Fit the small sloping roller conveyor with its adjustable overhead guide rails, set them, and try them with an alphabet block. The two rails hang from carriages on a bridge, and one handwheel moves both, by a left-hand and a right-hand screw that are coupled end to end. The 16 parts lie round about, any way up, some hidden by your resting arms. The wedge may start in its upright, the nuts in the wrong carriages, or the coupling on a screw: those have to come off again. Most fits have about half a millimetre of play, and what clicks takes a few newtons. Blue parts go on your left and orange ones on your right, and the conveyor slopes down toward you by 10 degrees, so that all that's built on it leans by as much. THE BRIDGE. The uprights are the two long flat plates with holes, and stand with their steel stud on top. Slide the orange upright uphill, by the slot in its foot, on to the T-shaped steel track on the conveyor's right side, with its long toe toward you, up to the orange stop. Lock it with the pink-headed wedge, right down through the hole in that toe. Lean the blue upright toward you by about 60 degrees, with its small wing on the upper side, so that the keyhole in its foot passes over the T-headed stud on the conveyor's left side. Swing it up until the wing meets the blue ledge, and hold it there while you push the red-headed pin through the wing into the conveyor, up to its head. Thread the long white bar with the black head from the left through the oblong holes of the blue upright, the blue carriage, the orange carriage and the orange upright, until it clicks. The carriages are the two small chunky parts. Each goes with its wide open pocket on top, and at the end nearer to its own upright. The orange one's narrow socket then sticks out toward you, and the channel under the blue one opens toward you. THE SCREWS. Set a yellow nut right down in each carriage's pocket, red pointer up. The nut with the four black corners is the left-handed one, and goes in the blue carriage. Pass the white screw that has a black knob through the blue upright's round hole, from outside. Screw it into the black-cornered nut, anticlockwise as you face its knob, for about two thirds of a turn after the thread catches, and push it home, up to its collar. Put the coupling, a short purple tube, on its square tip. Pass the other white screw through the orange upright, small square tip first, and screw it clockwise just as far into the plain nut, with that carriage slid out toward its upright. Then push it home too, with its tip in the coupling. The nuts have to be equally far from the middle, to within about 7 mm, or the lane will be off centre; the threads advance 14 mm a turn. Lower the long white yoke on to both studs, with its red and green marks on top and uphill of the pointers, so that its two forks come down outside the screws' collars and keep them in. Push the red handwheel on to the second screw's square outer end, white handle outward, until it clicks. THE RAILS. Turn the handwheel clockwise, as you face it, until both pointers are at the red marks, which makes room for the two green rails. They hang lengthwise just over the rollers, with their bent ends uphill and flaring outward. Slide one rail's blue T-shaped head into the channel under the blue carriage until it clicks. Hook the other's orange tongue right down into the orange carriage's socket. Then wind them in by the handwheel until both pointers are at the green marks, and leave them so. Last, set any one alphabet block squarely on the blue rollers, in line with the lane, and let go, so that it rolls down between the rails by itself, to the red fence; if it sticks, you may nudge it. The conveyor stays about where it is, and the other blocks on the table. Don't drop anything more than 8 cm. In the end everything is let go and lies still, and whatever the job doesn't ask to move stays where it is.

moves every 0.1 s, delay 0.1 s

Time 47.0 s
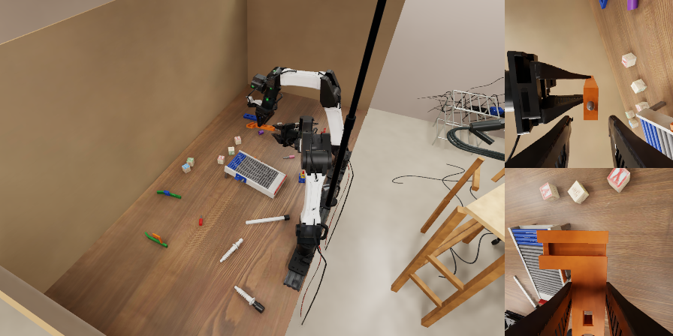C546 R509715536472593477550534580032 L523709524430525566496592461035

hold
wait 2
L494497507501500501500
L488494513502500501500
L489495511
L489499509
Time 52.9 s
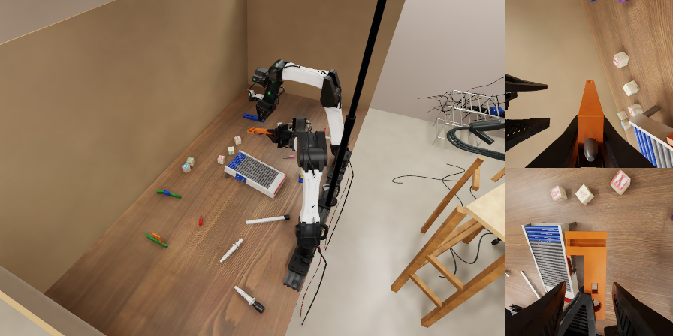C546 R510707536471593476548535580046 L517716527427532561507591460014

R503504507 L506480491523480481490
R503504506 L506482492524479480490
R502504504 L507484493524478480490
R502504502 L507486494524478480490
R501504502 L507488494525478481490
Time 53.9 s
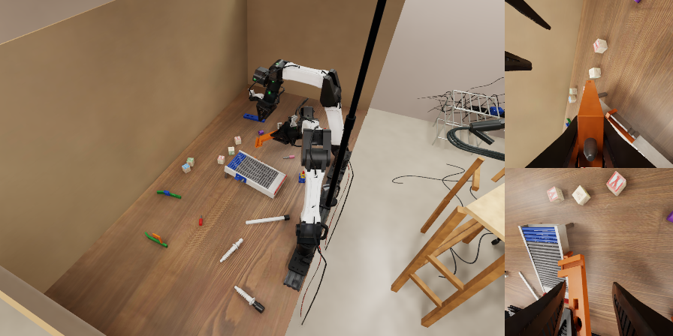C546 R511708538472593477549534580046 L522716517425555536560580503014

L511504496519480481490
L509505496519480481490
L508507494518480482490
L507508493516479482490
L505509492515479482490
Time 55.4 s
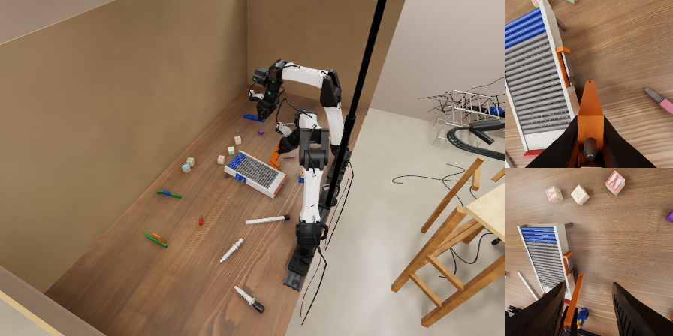C546 R511708538472593478549534580046 L531730503454587519565518573014

L503497487512482486490
L502498488511485488490
L500497489508488491490
L499496490506490493490
L494495490504494497490
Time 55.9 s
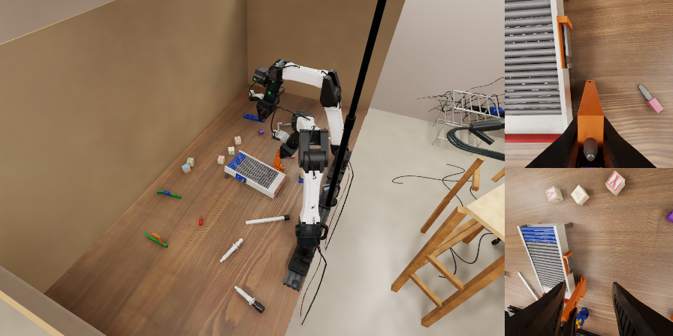C546 R511708538472593478549534580046 L533733499465591521553500585014

L490495489502498499490
L488494488
L489492490501501501490
L489491492
L489491493
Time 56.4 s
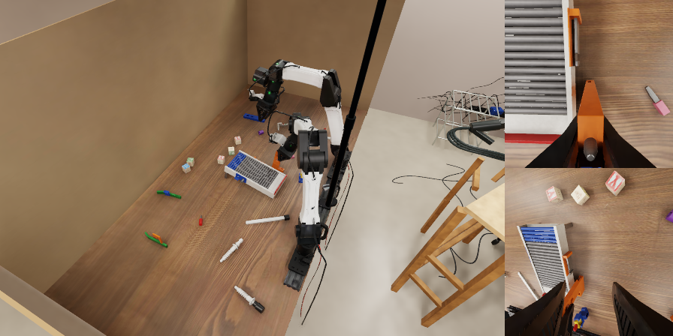C546 R511708538472593478549534580046 L530734497467592521552499585014

L488492493502500502490
L487492493502499502490
L490491494
L493491495
L495490496
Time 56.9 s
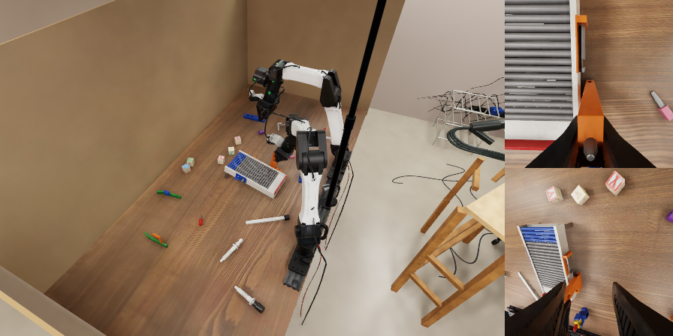C546 R511708538472593478549534580046 L528734496466592522551499586014

L496490496
L496490496
L496490496
L496492497
L496496498
L497499498
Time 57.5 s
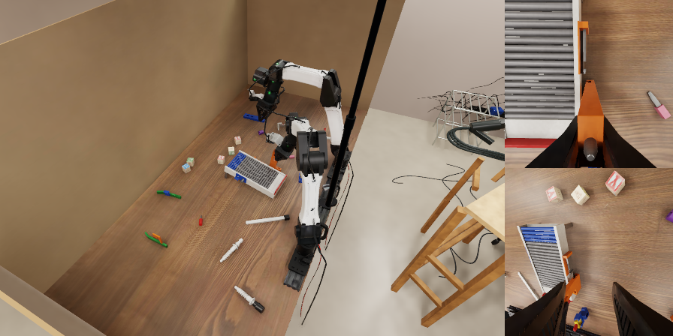C546 R511708538472593478549534580046 L527732495466591524551497586014

L498501498
L498500499
hold
hold
hold
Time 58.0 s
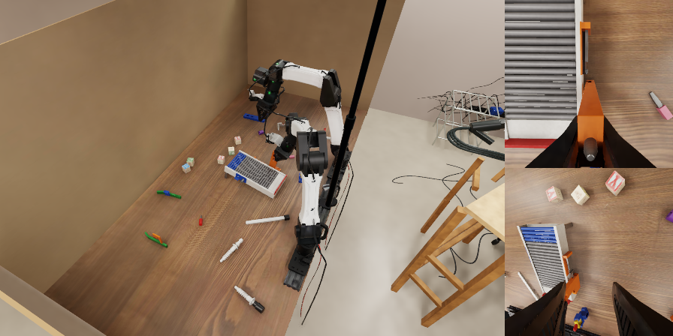C546 R511708538472593478549534580046 L527732495465591523551498586014

hold
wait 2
L497499500
L495498499500501501490
L493497499
L493496499501501501490
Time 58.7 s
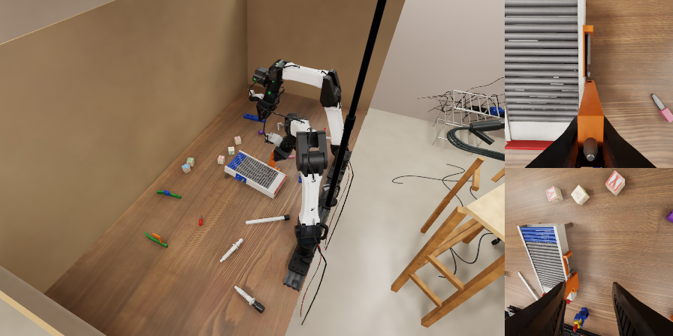C546 R511708538472593478549534580046 L525732495464591523551499586014

L496497500
L498498499
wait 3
L499501501
L498500503500500499490
L495499505
L493498506501500500490
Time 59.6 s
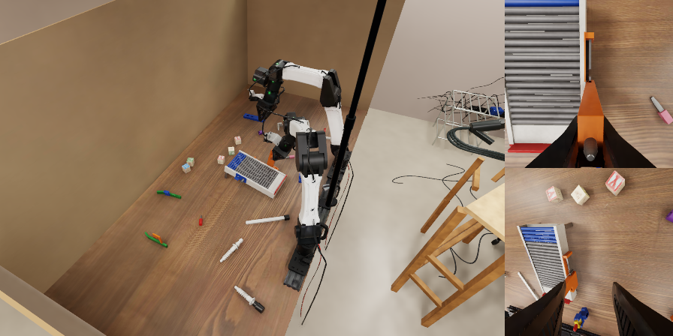C546 R511708538472593478549534580046 L524731495465590524552497585014

L491496508501499501490
L490495509501499502490
L490495509501499503490
L488495509501498504490
L486494510502498505490
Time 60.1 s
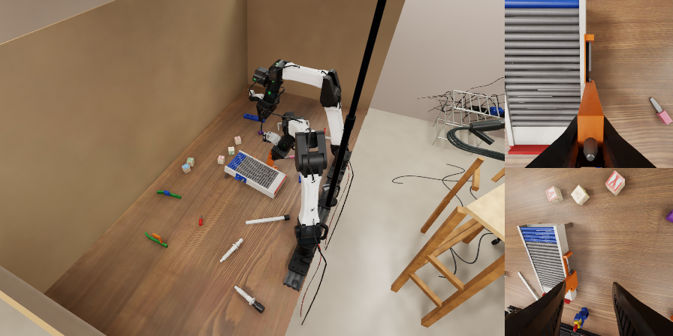C546 R511708538472593478549534580046 L523730495466591524552497585014

L483493511502497506490
L480492511502497507490
L478491511502496508490
L476490512502496508490
L474490513502496508490
L473490513502496508490
L477491511501496508490
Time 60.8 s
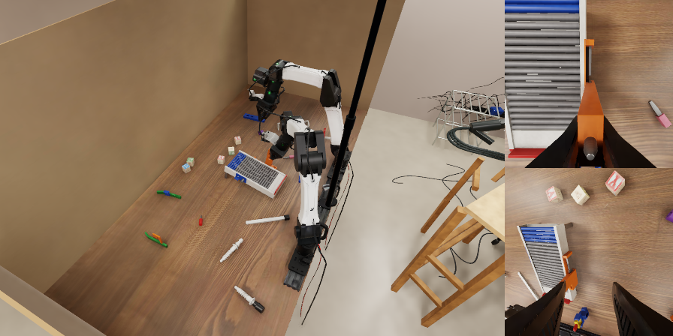C546 R511708538472593478549534580046 L521730496466591525552496586014

L480491509501496508490
L482492508501496507490
L483492507501497507490
L483492507501497507490
L483492507501497507490
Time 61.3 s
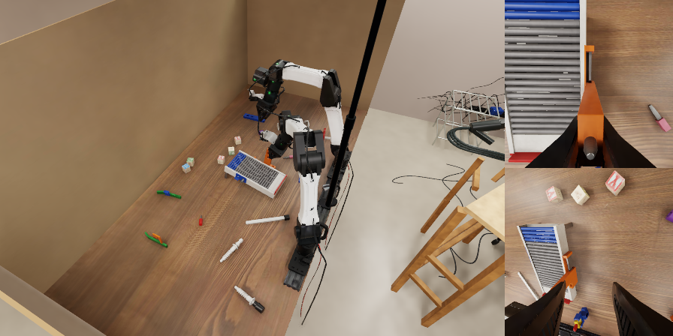C546 R511708538472593478549534580046 L519730498464590525551497586014

L500500500500500500490
L500500500500500500490
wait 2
L498500501
L496499503500500502490
L493498504501499503490
L491497505501499503490
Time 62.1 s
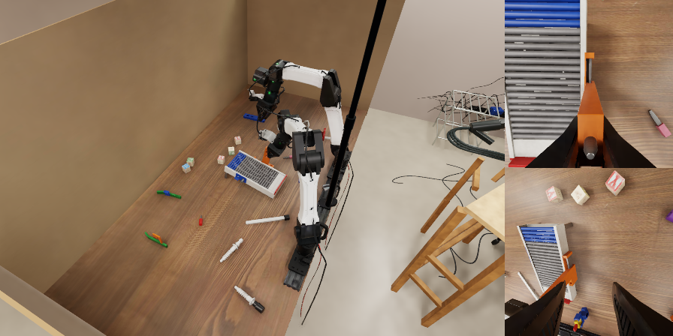C546 R511708538472593478549534580046 L518730498463590524551497586014

L490497506501499504490
L488496507501499505490
L490497506501499504490
L490497506501499503490
L489497507501499503490
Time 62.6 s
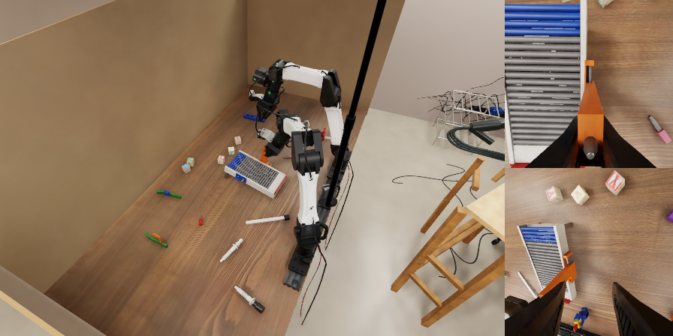C546 R511708538472593477549534580046 L516729500462589525551498586014

L489497507501499503490
L488497507
L488497507
L489498506
L489498507501499501490
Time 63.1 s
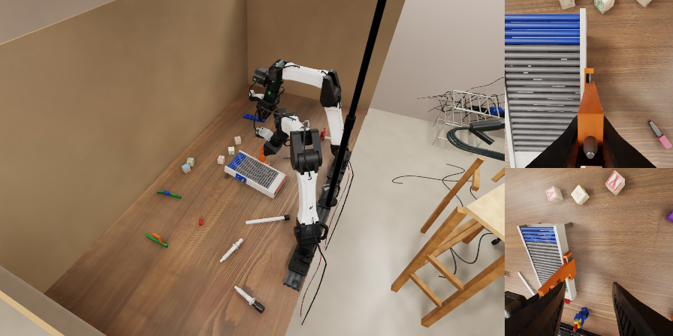C546 R511708538472593477549534580046 L513729501461589525551499586014

L489498507
L490498507
L491499506
L491499506
L492499506
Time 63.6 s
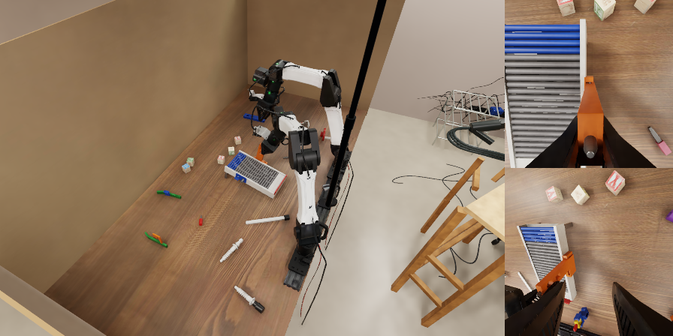C546 R511708538472593477549534580046 L511728503461589525552499586014

L491499506501499500490
L490498507
L489498507
L487497507503498501490
L485495507504497503490
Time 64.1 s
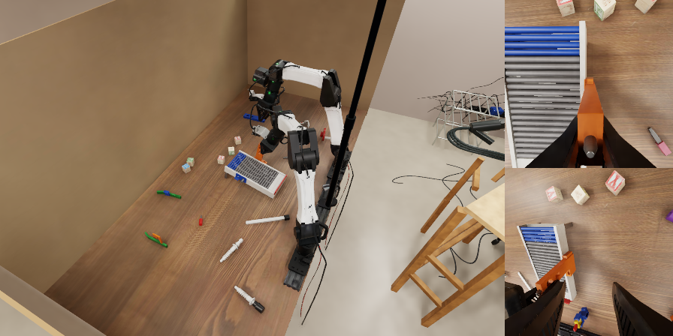C546 R511708538472593477549534580046 L510728503462589523552500586014

L482493507504496504490
L481492507504496504490
L481492507504496504490
L481492507504496504490
L481492507505496504490
L481492507505496504490
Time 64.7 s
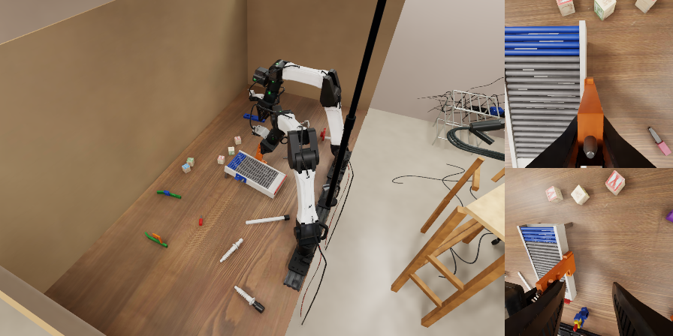C546 R511708538472593477549534580046 L510728503462589523552500586015

L481492507505496505490
L481492507504496505490
L481493506504496504490
L481492507505496504490
L493496503502498502516
L505500498499501499516
L511487499500501499513
L529481500501503495500
L529480503503503494500
R506503499502499501500 L529475497504502494500
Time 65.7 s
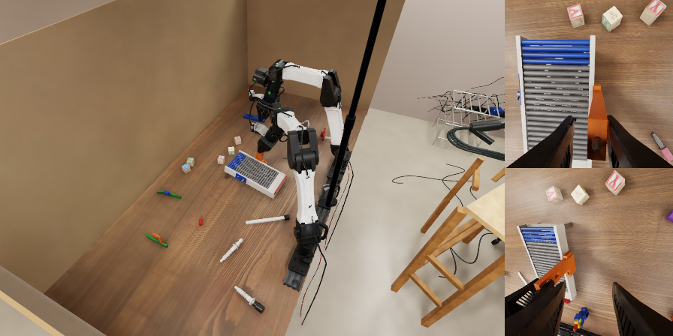C546 R512709537473593477549534580046 L509721502457588521549504587029

R512506498504497502500 L528469490504502494500
R511501499505496503500 L527472492504502494500
R513494501508494506500 L517475484503502494500
R515495503511493507500 L508483474501502494500
R520501502511492506500 L503488466499502493500
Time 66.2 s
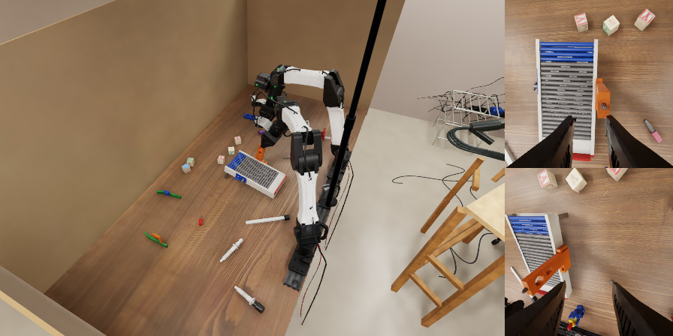C546 R517715535474594478544532584046 L510709495455586523548502588029

R515499504510493505500 L505498469497502492500
R517502503510492505500 L507500469496503492500
R520505502511491506500 L509500468497504491500
R526508500512490506500 L508495462497504491500
R517501502510492506500 L511497473499504491500
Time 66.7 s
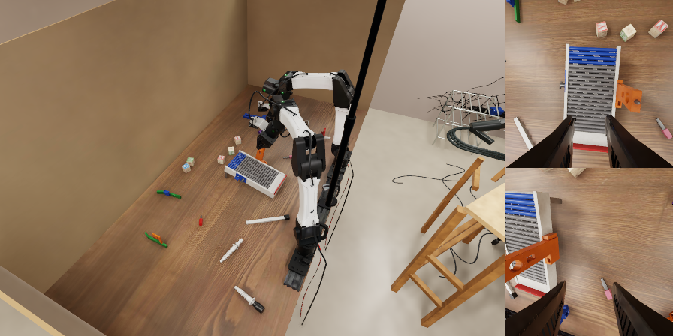C546 R525720533472594482535528589046 L504703483454586520545504589029

R518503501510491506500 L513499474500505490500
R520508500511490507500 L513504471499505490500
R527513498511489506500 L510503463498504489500
R518504501509492505500 L513505475499505489500
R518506501510491505500 L513506476500505490500
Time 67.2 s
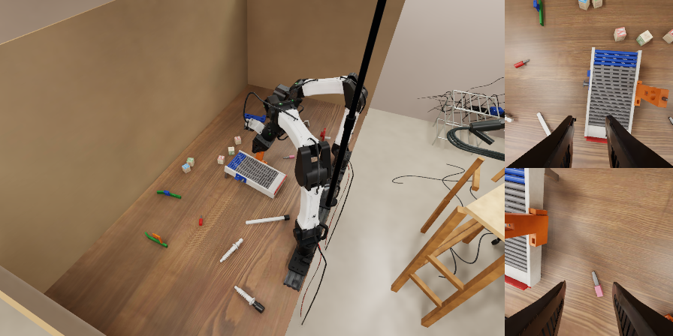C546 R534726531469594485523523595046 L500695470452586520543503590029

R521510500511490507500 L512510472499506489500
R529515497512488506500 L509508465499505489500
R519508500510491505500 L512508476500506490500
R518509500510490506500 L512510477501506490500
R520513499511489507500 L510515474500507490500
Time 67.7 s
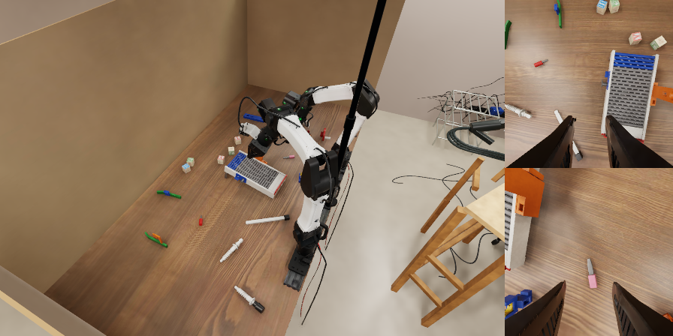C546 R544734528465593490510515598046 L496691456452585519541503591029

R527517496511487507500 L507515469501506490500
R525518495511488507500 L506513469502507491500
R523519494510489507500 L506516470503508491500
R522519493508491507500 L505519471502508491500
R510516496506493505500 L506524473502509490500
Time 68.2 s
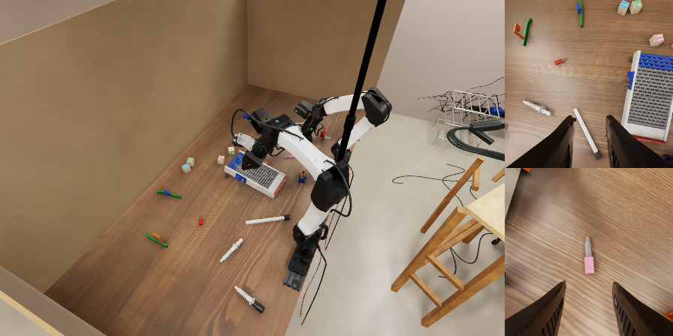C546 R556744525460592495498505600046 L490690437450585517537503593029

R498514499505494504500 L506526475503510491500
R490513501503496503500 L506528476504510491500
R493509500501497502500 L510524490504511491500
R496504499 L510526493504511491500
R497499499 L506529489505511491500
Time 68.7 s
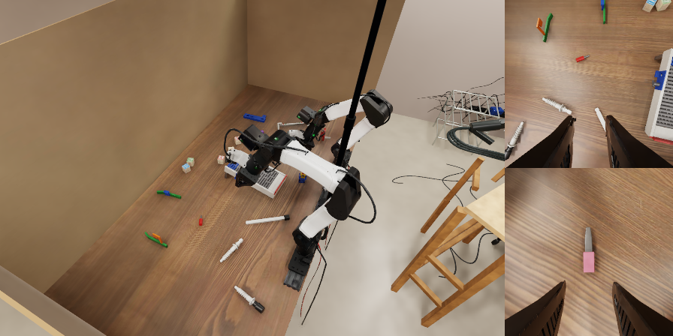C546 R555749525459591495495503600046 L485694422449585515535504594029

R495496500502498503500 L504532481505509492500
R495496500502498503500 L508526494506511492500
R495496500502498503500 L509527497507511493500
R496496500 L506529495508509493500
R497497500 L505531490508507493500
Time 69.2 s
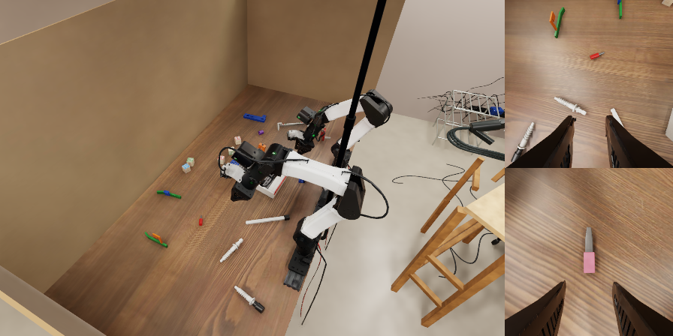C546 R555749526458591496494502600046 L482699409448585512532506595029

R498498499 L505528496508508494500
R498499499 L506526502508509494500
R499499500 L507524506508509494500
L507523508508508494500
L507521511509507495500
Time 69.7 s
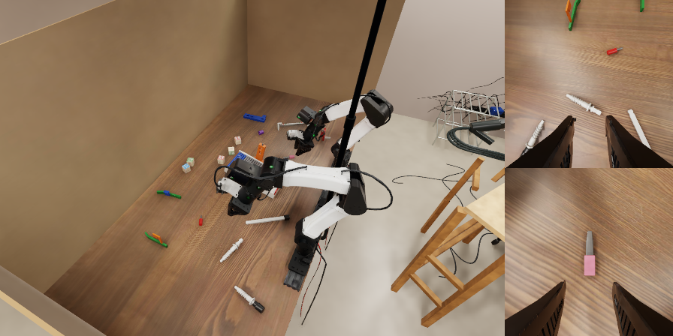C546 R554748526457590496493501600046 L480704400448585510529507596029

L507520513509507495500
L508519514509507495500
L508519514509507495500
L508519514509507495500
L507518514509506495500
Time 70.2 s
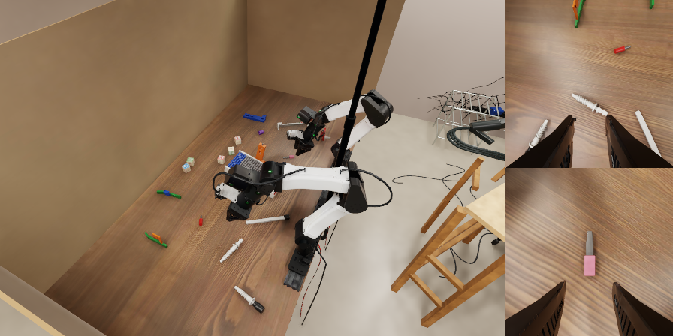C546 R554748526457590496493501600046 L479706396448585508527508596029

L508517517509507495500
L508516519510507495500
L508516521510508495500
L508516521510508495500
L508516522510508495500
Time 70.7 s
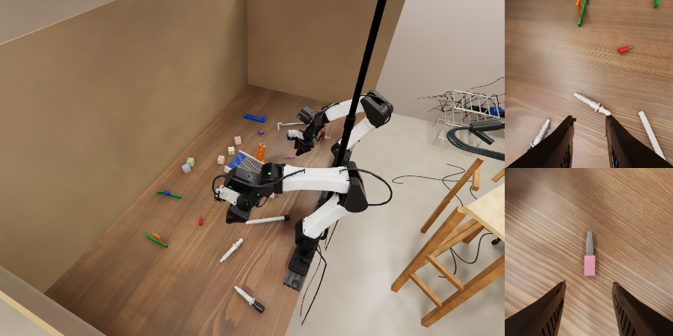C546 R554748526457590496493501600046 L479706395448585507526508596029

L509516521510508495500
L507512520509507496500
L505506517508506498500
L503502513506504499500
L502501510505503499500
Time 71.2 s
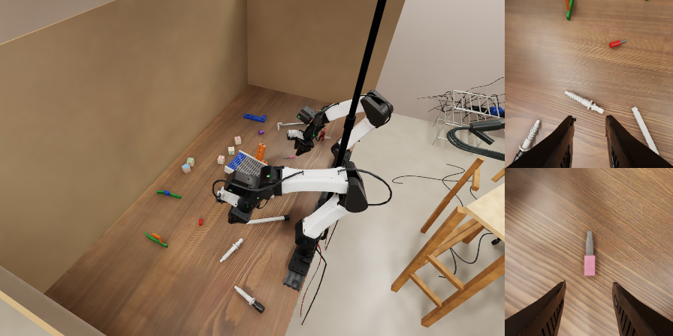C546 R554748526457590496493501600046 L481710399452586515531500595029

L501500506503502500500
L501500504
hold
hold
hold
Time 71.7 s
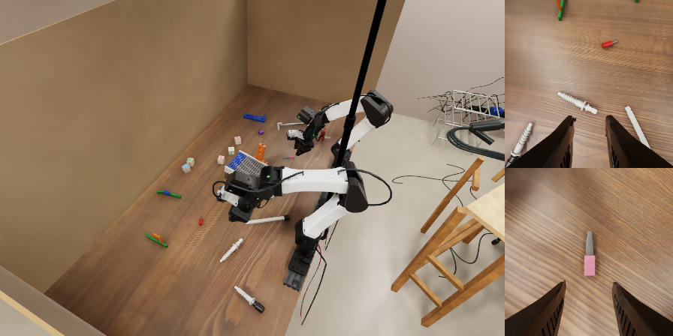C546 R554748526457590496493501600046 L481711400452586518532498595029

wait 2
R497506500500501499500
R494512500
R495512500
R500515498499502497500
R499513499
R499514499
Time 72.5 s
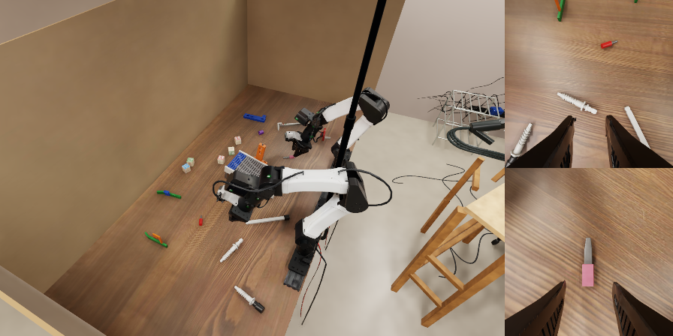C546 R551751526456590496492501600046 L481711400452586518532498595029

R501512499500501497500
R502511499500501497500
R501511500
R500512499
R501512499
